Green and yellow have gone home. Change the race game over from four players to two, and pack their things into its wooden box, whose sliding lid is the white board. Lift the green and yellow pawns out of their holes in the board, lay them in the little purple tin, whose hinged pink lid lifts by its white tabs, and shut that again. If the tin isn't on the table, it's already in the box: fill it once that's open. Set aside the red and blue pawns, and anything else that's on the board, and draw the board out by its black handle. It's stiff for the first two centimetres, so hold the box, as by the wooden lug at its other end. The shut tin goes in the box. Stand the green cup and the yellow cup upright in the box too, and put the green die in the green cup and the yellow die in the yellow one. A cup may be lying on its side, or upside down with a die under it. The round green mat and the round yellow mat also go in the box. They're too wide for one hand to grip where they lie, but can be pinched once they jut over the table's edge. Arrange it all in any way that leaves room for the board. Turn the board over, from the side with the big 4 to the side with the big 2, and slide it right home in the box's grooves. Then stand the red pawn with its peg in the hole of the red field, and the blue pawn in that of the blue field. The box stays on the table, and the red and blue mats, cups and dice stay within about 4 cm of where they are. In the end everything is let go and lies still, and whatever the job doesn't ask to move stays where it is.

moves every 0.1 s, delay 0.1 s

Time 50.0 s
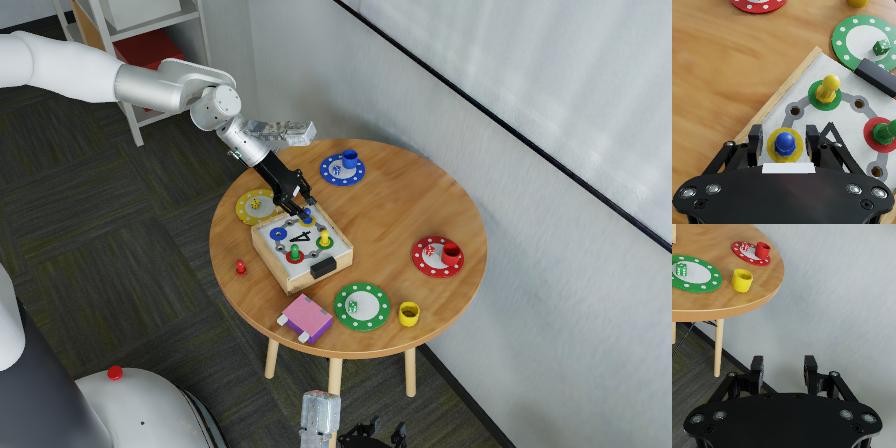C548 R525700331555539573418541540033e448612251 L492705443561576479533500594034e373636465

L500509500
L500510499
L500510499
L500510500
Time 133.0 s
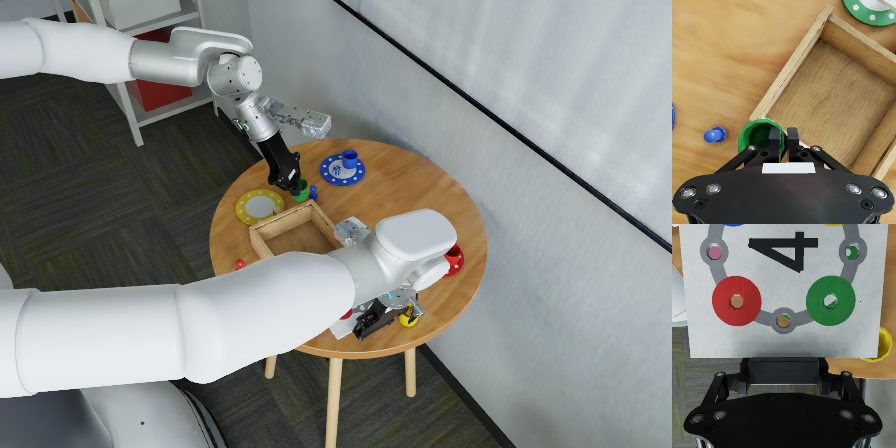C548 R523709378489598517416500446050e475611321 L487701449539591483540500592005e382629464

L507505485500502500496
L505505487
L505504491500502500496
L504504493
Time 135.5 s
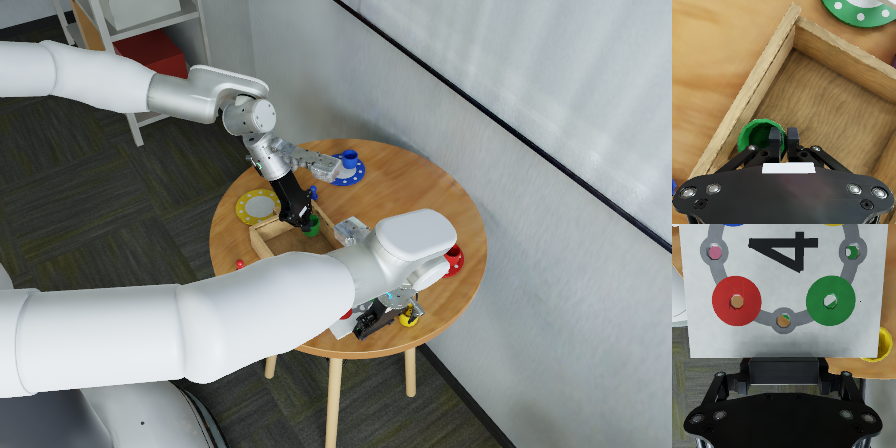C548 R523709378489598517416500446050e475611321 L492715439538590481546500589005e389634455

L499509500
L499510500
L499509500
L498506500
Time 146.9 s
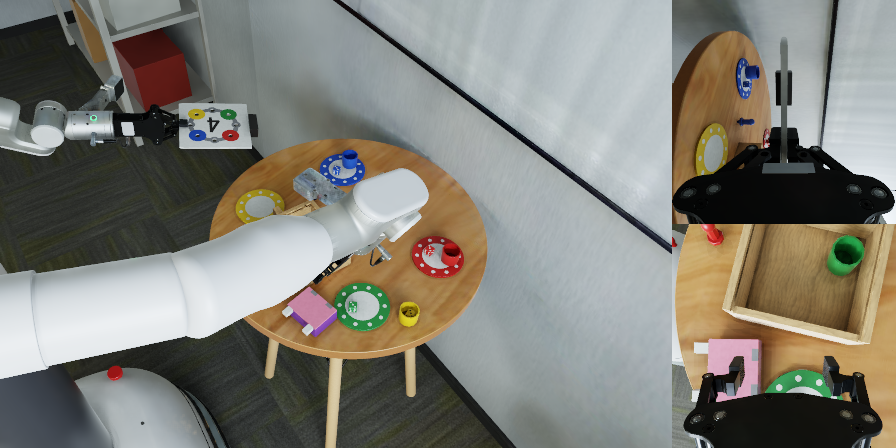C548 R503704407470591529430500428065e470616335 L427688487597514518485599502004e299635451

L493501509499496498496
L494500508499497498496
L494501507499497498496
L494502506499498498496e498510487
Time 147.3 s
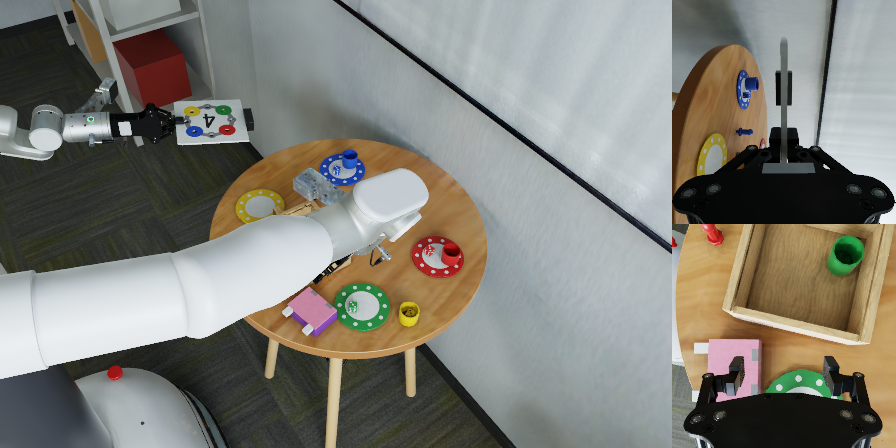C548 R503704407470591529430500428065e470616335 L424688491597511523488599500004e298640446

L495502506499498499496e499512485
Re499496503 L494501508499497499496
Re499495504 L495499506500497498496
R502500498 L497501503
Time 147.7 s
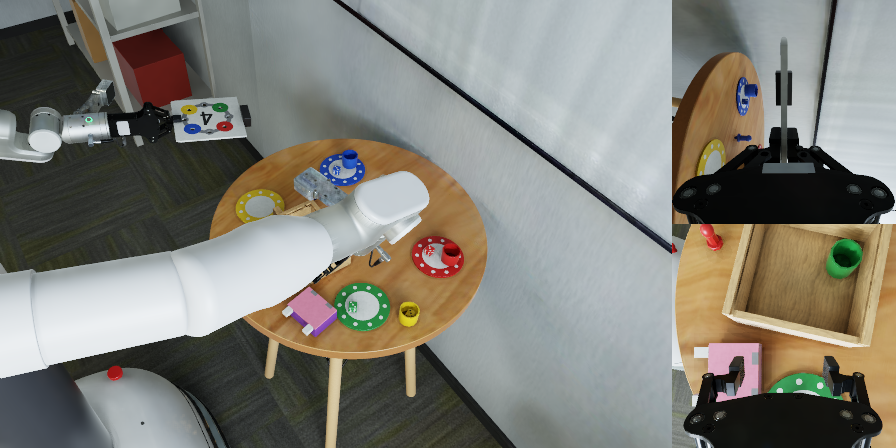C548 R503705407470591530430500429065e470616335 L423689493596510526491600498004e298643442

hold
R500499502
hold
hold
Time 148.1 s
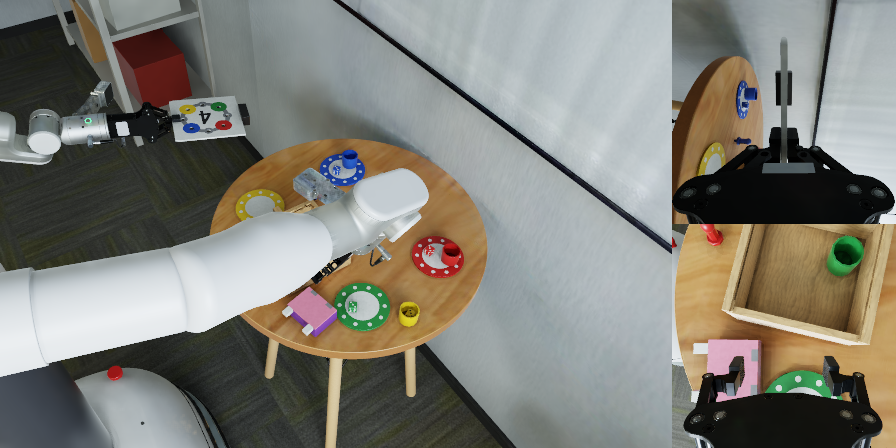C548 R503705407470591529430500428065e470615336 L422689494596509527491600497004e298643441

hold
hold
hold
R496505493
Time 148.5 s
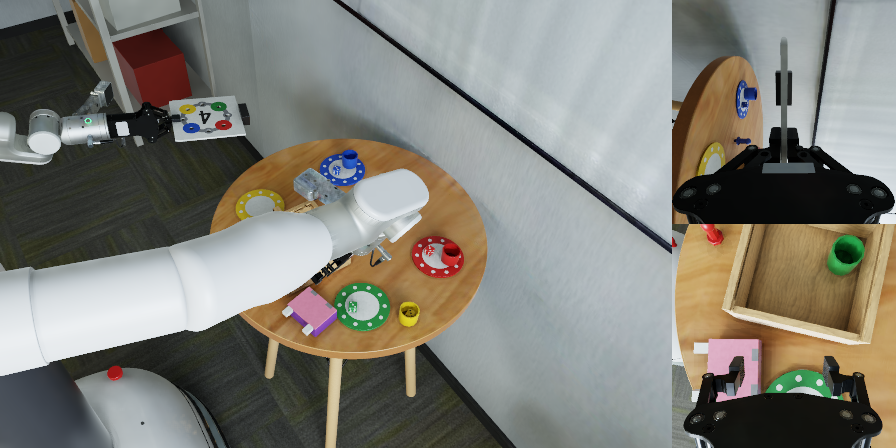C548 R503705407470591529430500428065e470615335 L422689494596509527491600498004e298643441

R492511485
R488517475
R487518473
R487517475
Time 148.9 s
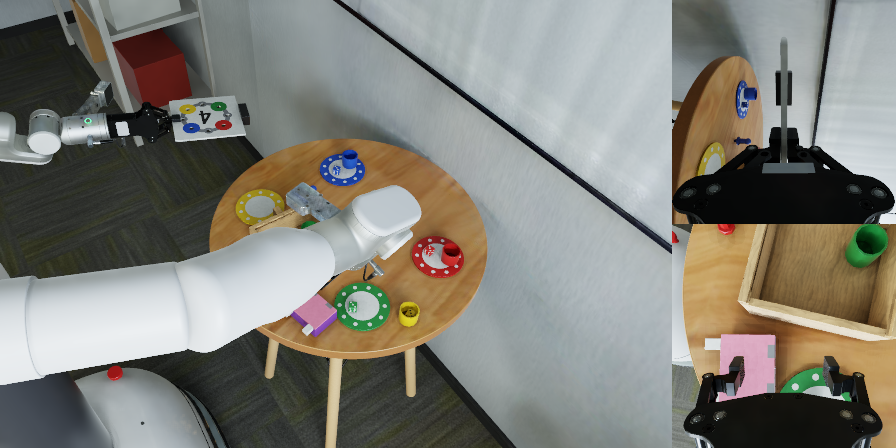C548 R500709401471591530430501428065e473613328 L422689494596509527491600498004e298643441

R492510485
R494511491
R495514494
R494516492
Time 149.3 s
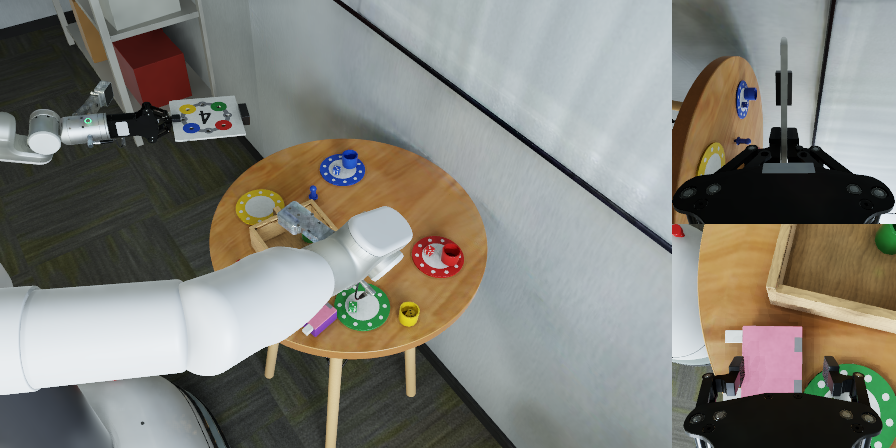C548 R497714396471591530430501428065e474612323 L422689494596509527491600498004e298643441

R495513494
R497510496
R498510498
R498510500
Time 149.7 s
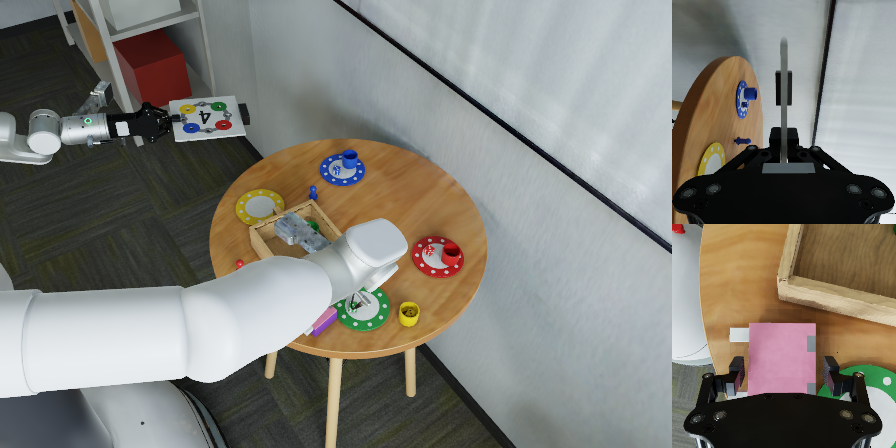C548 R495718394470591529430500428065e474614322 L422689494596509527491600498004e298643441

R497509500
R498509500
R498509500
R498506499500500501483
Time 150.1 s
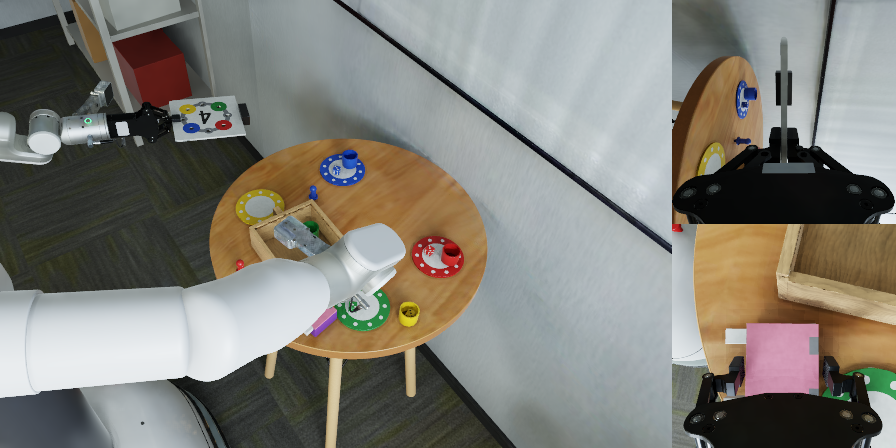C548 R495721395470591529430500428065e474616323 L422689494596509527491600498004e298643441

R499503499500500501483
R500502499500501500489
R499502500500500500492
R498501499500500500492
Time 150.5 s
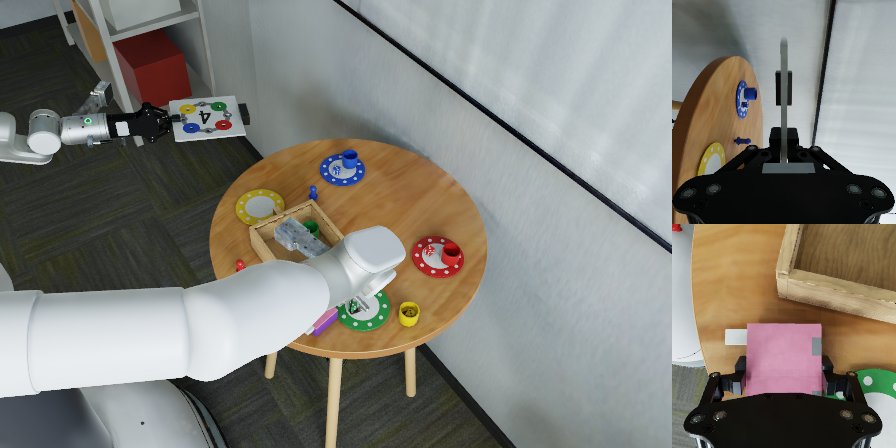C548 R495722395470591530430500428057e473617324 L422689494596509527491600498004e298643441

R499501499500500500492
R499501499
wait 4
R499489500 L500500500510501503496
R499478500500501500490 L500500500521502507496
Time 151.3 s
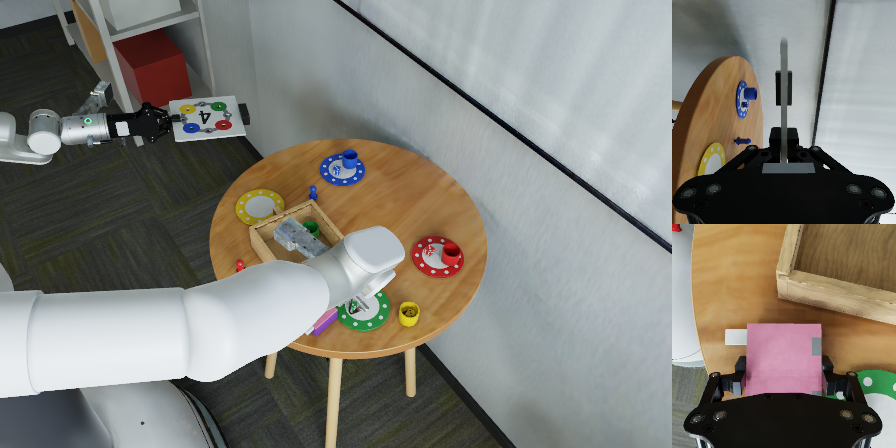C548 R494722395470591529430500428057e474616323 L422689494596509527490600501004e298643442

R501466505498508499490 L500500500533504510496
R502461509497514499490 L500499499542505512496
R500470510499509499490 L500501500528503509496
R500472510499511498490 L501500500530503509497
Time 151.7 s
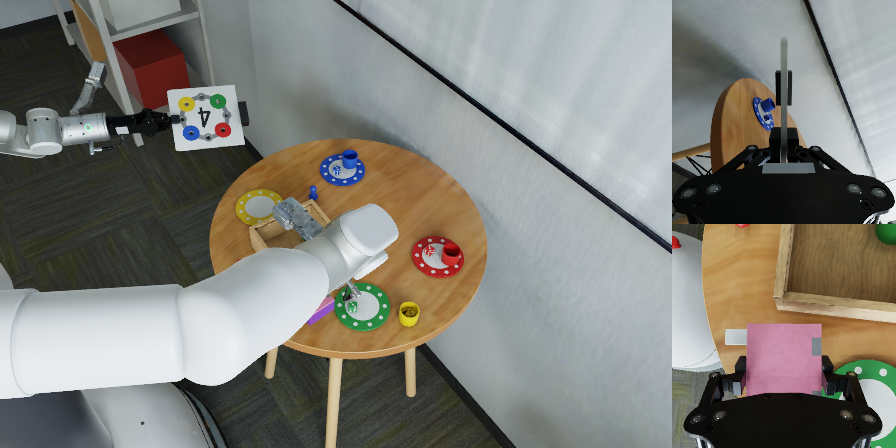C548 R494711396474592529422497437057e475608319 L422689494596509527478585547004e298640445

R498469511497516498490 L501500501545504513496
R497469515498517498490 L501500501549504514497e504493511
R497475517498518498490 L500500501548505514496e504493510
R496483516498518499490 L500500501548505514497
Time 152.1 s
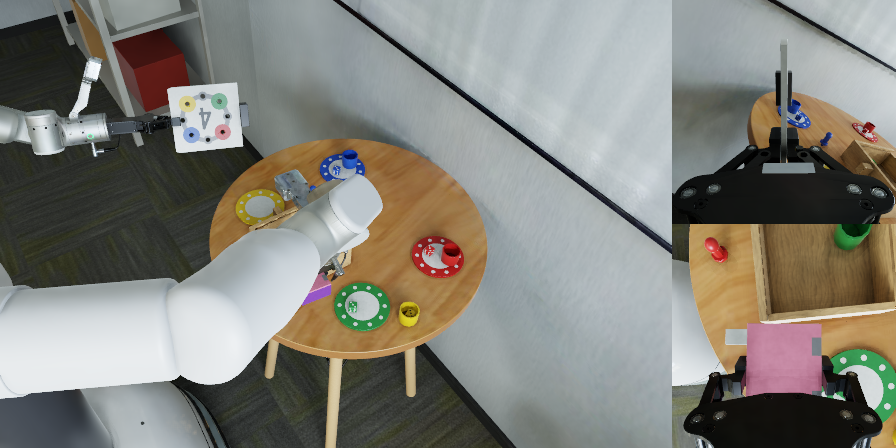C548 R493702400483594529409497458057e476602316 L422690493596509527471533590004e299638449

R495486517499518499490e500504499 L500499503548504513497
R495490517499518498490e500509500 L500498502548504513497
R492494518499518499490 L500498503549504514497
R492497517499518499490 L501498503549504514496
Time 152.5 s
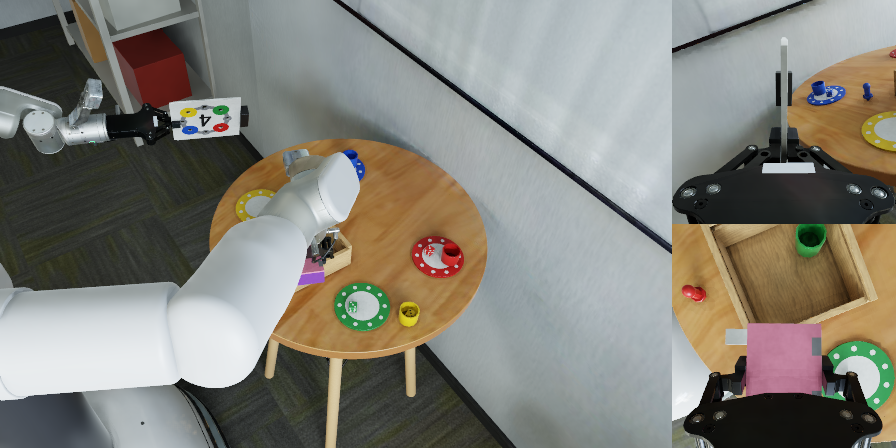C548 R492698405495595529401499485057e476603316 L422690493596510527479458588004e300635452

R491497519500518499490 L501496502549504513496
R490498518501518500490 L500496502549504513496
R490498518501517500490 L500496501548505513496
R491499518501518499490e497512512 L501497500538504510496
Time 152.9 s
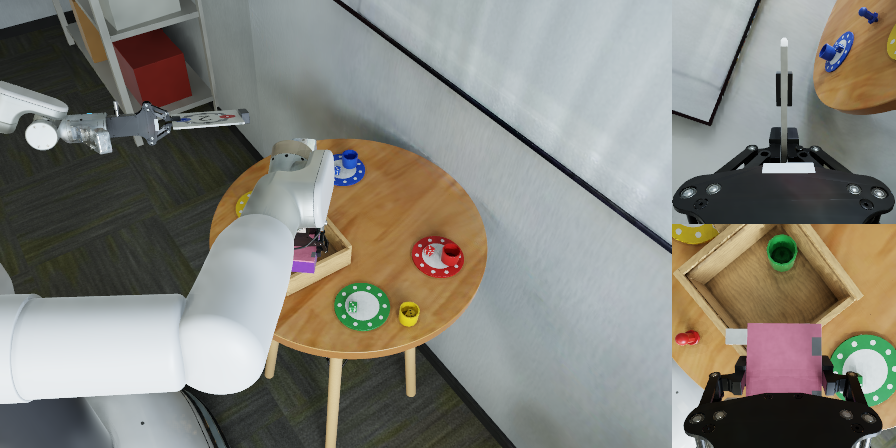C548 R490697412505596528401501514057e475610318 L422690494596509527499406535004e300633454

R491499519502518499490e497505515 L501498499527503507496
R493499517501517498490 L501498499513502503496
R494500516502518498490 L501496500503500500496
R493501517503518499490 L501496500
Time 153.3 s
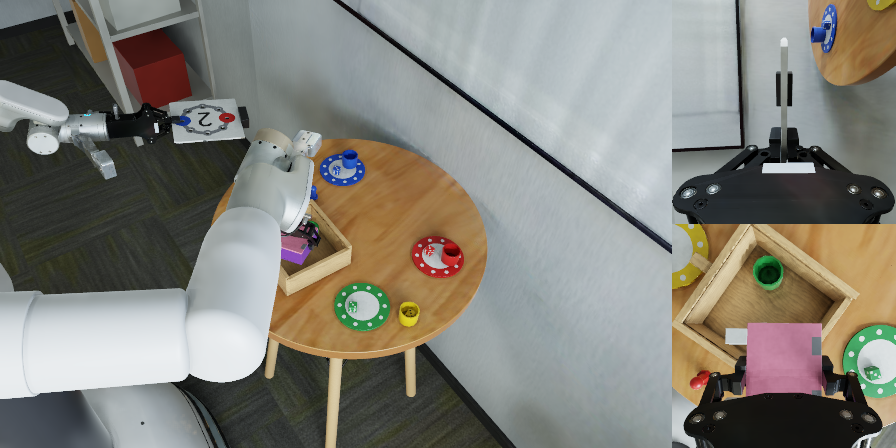C548 R488697418515595527409503541057e474614323 L421690494596510527509400503004e301631456

R493503516503518499490 L501497500
R493505516503518498490 L501498501
R494506514503518498490 L501497501
R495504509502510500490 L500498501
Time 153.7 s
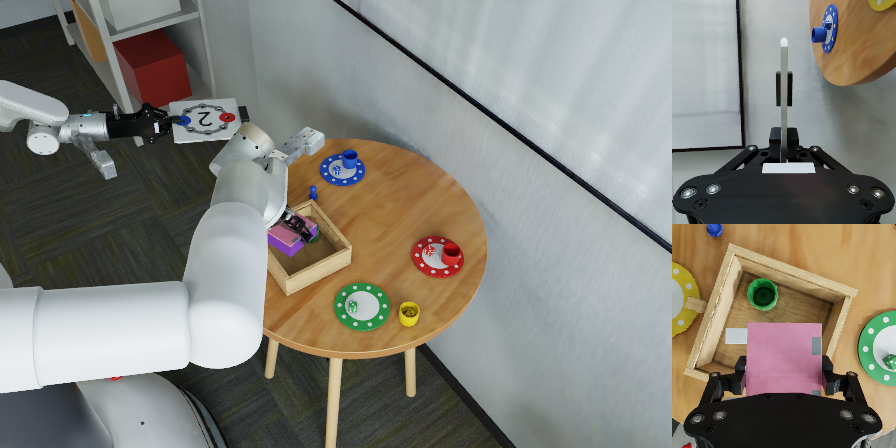C548 R486699424525593525424503564057e472619328 L422690494596510527509400503004e301631456

R496504507502508500490
R499504507503511499490
R496505508503510499490e493515507
R497504506502507499490e494512505
